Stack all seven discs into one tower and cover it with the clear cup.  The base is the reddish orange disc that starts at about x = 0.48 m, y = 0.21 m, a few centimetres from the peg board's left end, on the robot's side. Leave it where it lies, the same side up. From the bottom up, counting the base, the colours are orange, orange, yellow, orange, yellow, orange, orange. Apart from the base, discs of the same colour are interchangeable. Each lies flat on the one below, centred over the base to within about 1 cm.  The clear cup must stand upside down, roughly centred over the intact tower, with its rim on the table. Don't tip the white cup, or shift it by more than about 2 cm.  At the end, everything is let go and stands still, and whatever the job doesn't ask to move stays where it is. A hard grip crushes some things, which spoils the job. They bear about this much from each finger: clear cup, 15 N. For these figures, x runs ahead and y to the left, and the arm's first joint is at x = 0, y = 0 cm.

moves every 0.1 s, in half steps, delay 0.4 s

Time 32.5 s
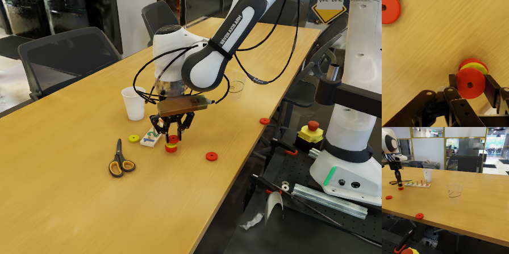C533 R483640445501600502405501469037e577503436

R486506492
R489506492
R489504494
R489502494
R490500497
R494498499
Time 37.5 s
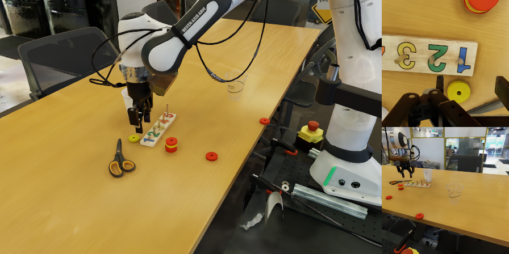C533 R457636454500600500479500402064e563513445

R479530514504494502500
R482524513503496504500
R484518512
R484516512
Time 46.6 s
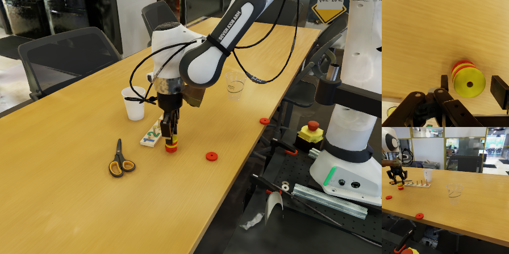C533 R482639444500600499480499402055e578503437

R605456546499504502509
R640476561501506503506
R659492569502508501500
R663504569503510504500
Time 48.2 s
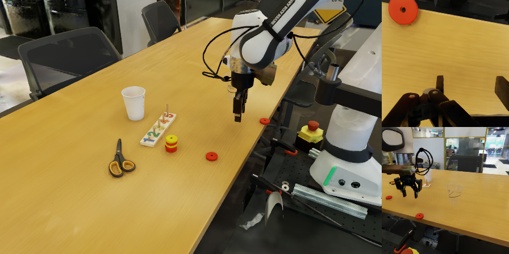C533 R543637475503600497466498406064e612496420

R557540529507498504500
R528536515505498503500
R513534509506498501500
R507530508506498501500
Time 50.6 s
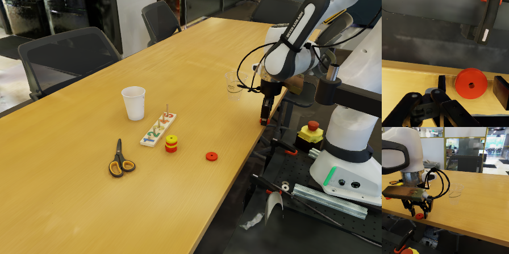C533 R568648487500600500463500407055e612495425

R500498500500500500489
R500498500500500500489
hold
hold
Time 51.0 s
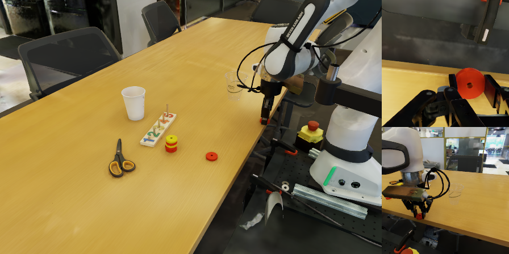C533 R567648487500600500463500407037e612495424

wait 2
R496484498
R493470496
R467456482
R440446467
R404444450
R378446435
R365454426
R362460422494504499490
R362466422493504501490
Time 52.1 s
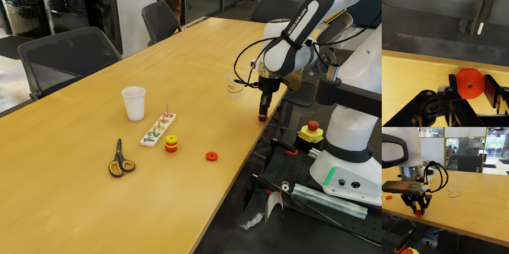C533 R563644485500600502465502406037e615496420

R361472421491506500490
R359478420489506499490
R357484419490506497490
R355488418489506496490
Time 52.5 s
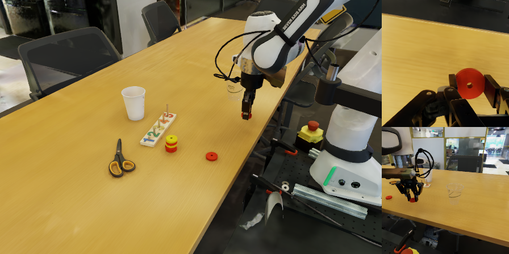C533 R545636477499600504466503406037e616496416

R355492418489506496490
R355496418489506496490
R354498420489504494490
R355504423490504492490
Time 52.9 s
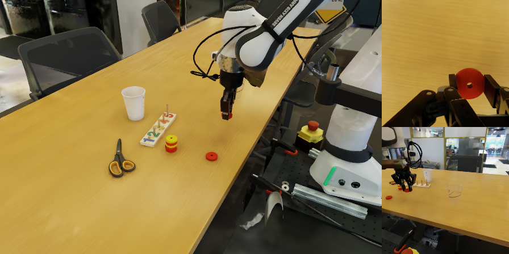C533 R526631467498600505466504406037e611496418

R354510425492504493490
R367522431492504493490
R378532435492504493490
R412542452493504492490
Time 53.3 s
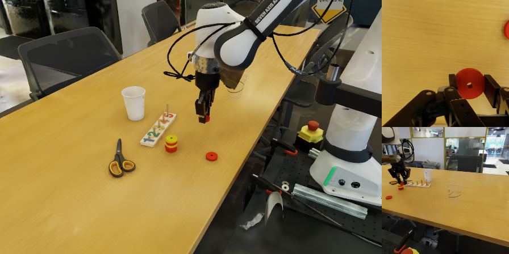C533 R506628456497600503465502406037e601496423

R439550466493504492490
R466548479495504493490
R481540485495504493490
R488532489496504495490
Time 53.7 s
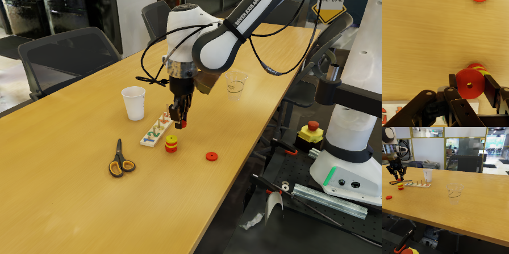C533 R488628447497600503465501406037e589498430

R490526490
R489520492
R489516492
R489514492
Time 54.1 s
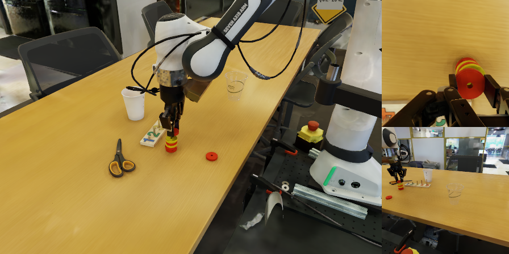C533 R483633445499600501465500406037e582501435

R489512492
R489512492
R490512492
R491510495
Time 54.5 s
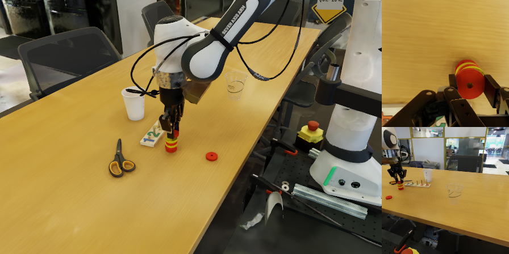C533 R483635445500600500465500407037e581501436

R495506497
hold
hold
R502496501
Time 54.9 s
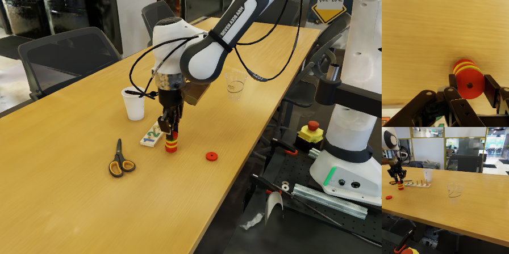C533 R482636444500600500463500407037e580502436

R502496501
R502496501
R504496500
R504498500
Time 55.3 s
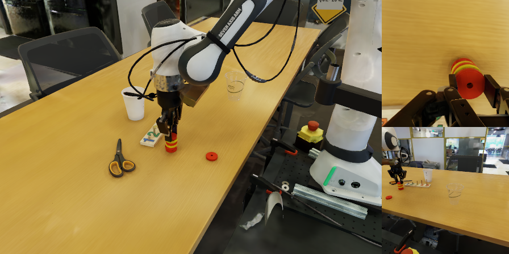C533 R481636444500600499463499407037e578502437

R504498500
R504498500
R504498500
R504498500
R504498500
R504498500
R504498500
R504498500
R504500500
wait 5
R500500500500500500518
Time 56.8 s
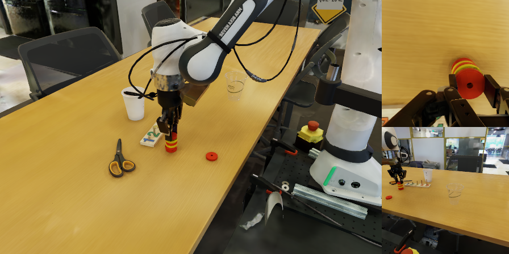C533 R482636444500600500463500407037e579502436

R500500500500500500518
R500500500500500500517
R500500500500500500508
hold
hold
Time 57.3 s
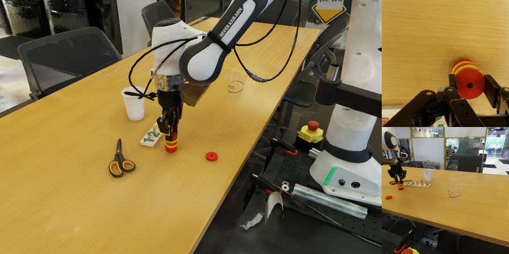C533 R482636444500600500463500407042e579502436

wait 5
R500488500
R500476500
R517462493
R535452485
R578470470499500497509
R611492456497498496509
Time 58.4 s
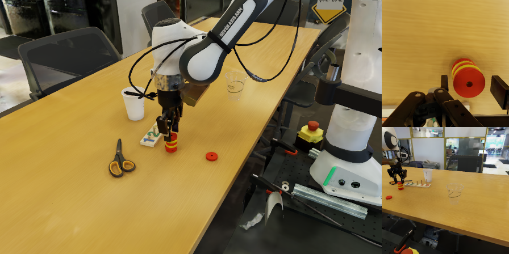C533 R482636444500600500463500407055e579502436

R635528449497498496506
R642554450
R626564457
R613566464
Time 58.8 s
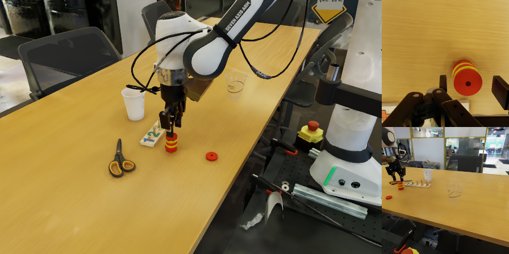C533 R486632443499600501463501407061e585500432

R578554474
R549542481
R521528486
R503520490
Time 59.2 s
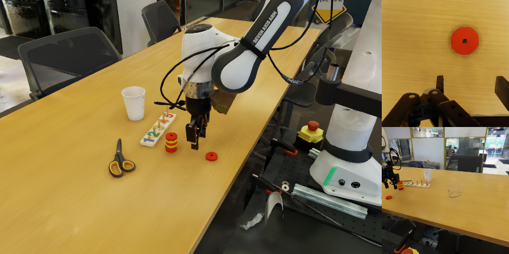C533 R506639436502600501463502407064e593497426

R494516490
R490518490
R490516490
R490514490
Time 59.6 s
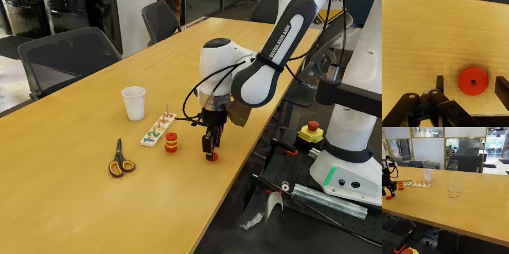C533 R515646435502600501463502407064e595497425

R489512492
R489510492
R488508493
R489508494
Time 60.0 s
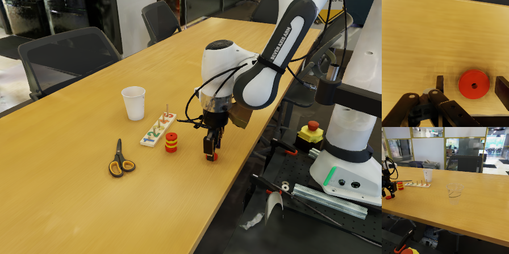C533 R515647434501600501463501407064e595497425

R490504497
R492502498
R493500501
R496498500
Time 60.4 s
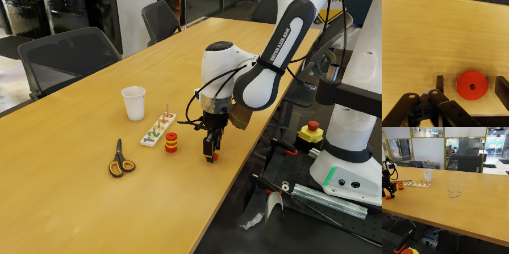C533 R515648434501600501464501407064e594497425

hold
hold
hold
hold
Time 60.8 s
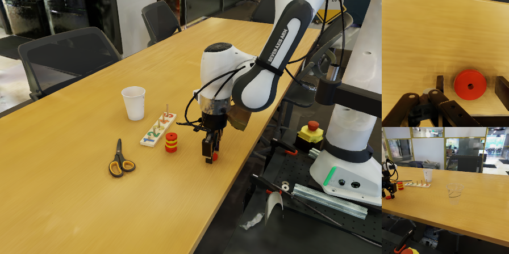C533 R514648433500600500464500407064e592497426

R502498501500500500462
R502498501500500500462
R502498501500500500466
R502498501500500500476
R502498501500500500485
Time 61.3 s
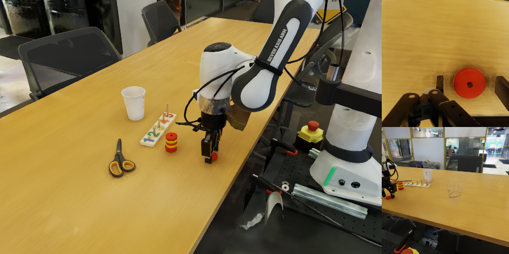C533 R514648433500600500463500407062e592497426

R502500501500500500489
R502500501500500500489
R502500501500500500489
hold
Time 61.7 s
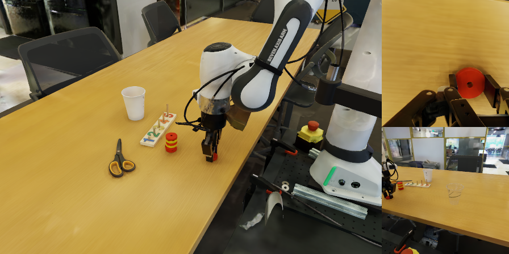C533 R514648433500600500463500407037e592497426

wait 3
R499482502
R498466504
R474440511
R449416518
R419402526
R402398533
R389414537
R384432541
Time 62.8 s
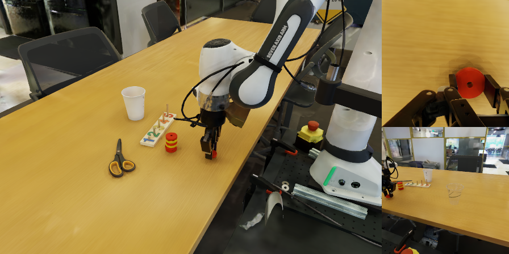C533 R512645434500600500462500407037e594497425

R388472541500496496490
R394508540498496495490
R419536531498498492490
R443550521498500492490
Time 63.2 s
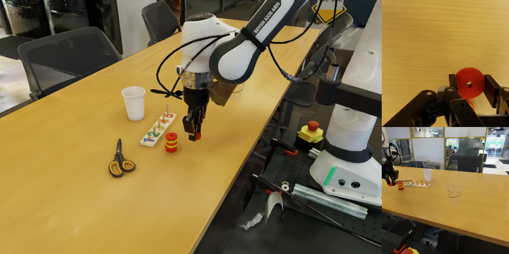C533 R498630438498600500462500408037e596497425

R465548513499500493490
R479538509
R485526507
R487520507
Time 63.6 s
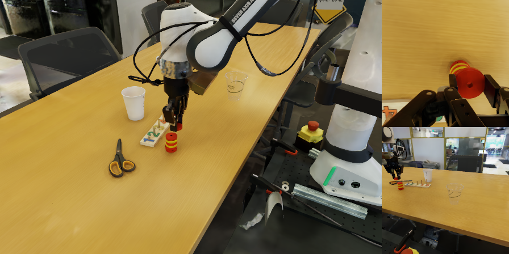C533 R485627443498600500463499407037e588498430

R487514507
R487512507
R486510508
R486508508
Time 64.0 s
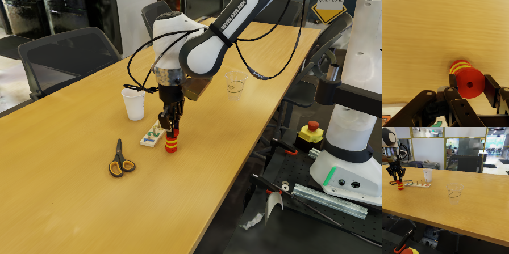C533 R483632443501600498463499407037e582501434

R488508505
R492506502
R496504500
hold
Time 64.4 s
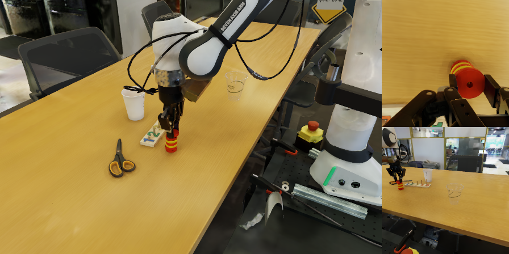C533 R483633444501600499463500407037e581501435

hold
hold
hold
hold
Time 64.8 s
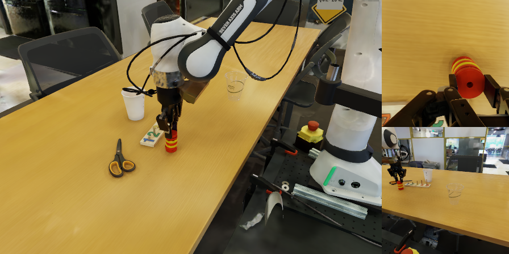C533 R481634444500600500463500407037e580502436

hold
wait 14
R503500499500500500518
R503500499500500500518
R502500501500500500517
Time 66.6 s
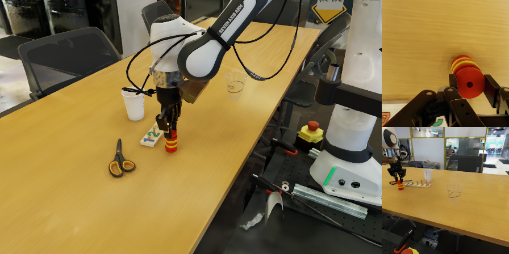C533 R481634444500600500463500407037e580502435

R502500501500500500508
hold
hold
hold
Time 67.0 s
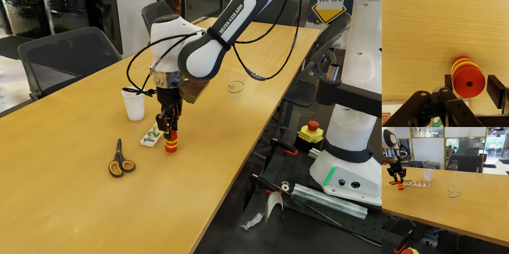C533 R481634444500600500463500407051e580502435

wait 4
R501482503
R503462504
R522450535497494494500
R542444564495490488500
R563458598490480476500
R573474620487470470500
R576494624484462459533
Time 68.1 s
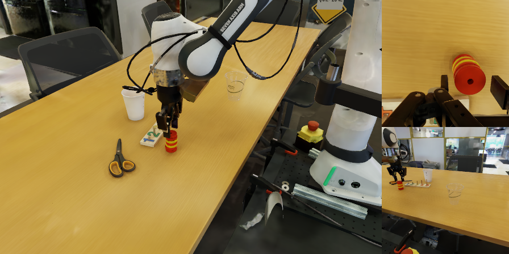C533 R482632445500600501463501407055e581501435

R571510621481456451533
R560522615486452447530
R549532614488450443520
R542538610492450443512
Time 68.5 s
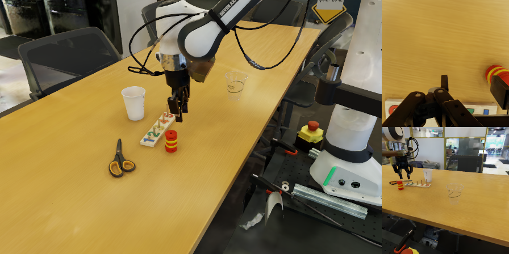C533 R492626460511599500473503404057e585500435

R539538608494452444500
R539538608499452444500
R541536609500454445500
R543536613504454447500
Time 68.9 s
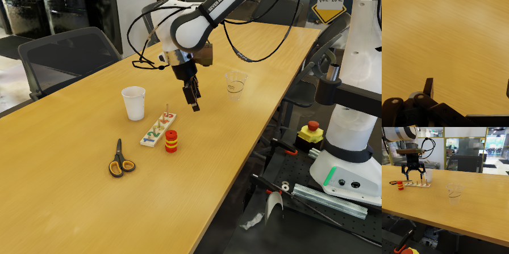C533 R505627478536593502496503400087e580503442

R546534616507456449500
R551536624510458453500
R557536629511462456500
R556532622509472464500
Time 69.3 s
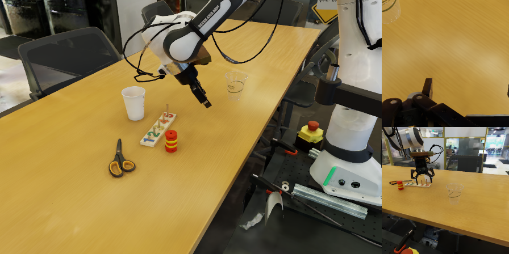C533 R515632494557581514521503402088e570510450

R553530611506480472500
R536524584503486481500
R522522560501492489500
R504518534497494496500
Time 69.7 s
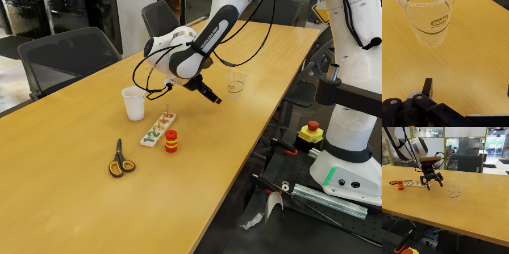C533 R524636513569565533541502409088e564516455

R494516519496496498500
R489514512
R487514511
R487514511
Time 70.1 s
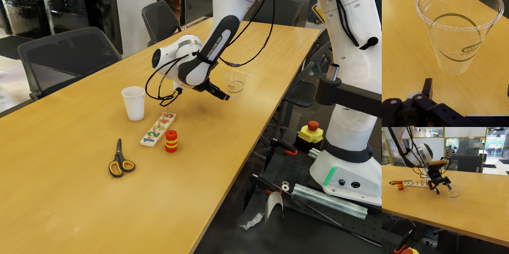C533 R532639525573557539546501411088e562519458

R487514511
R490514510
R492512507
R495508504
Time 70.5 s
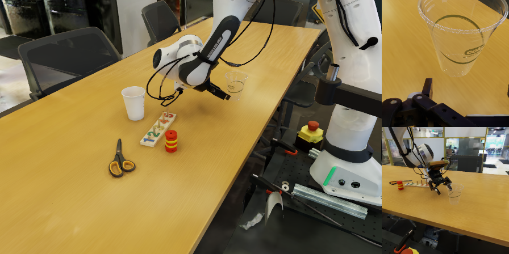C533 R533639525573557539546501411088e562519458

R498504504
hold
hold
R501496498
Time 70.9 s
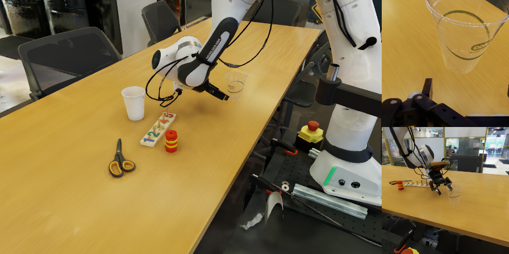C533 R532640527572557539548500412088e561520459

R500498496
R502498496
R502498496
R504498497
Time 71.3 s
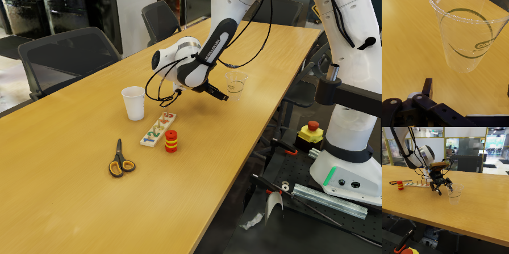C533 R531641527572557539548500412088e561521460

R504496497
R504496497
R504496497
R504496497
R504496497
R504496497
R504496497
R504498497
R504498497
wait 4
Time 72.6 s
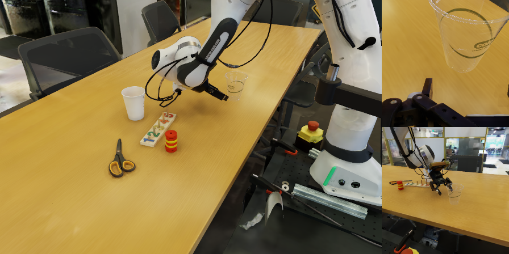C533 R531641527572557539548500412088e561521460

hold
R510504508
R522506514
R541510525
R554512534
R558514536
R559512534
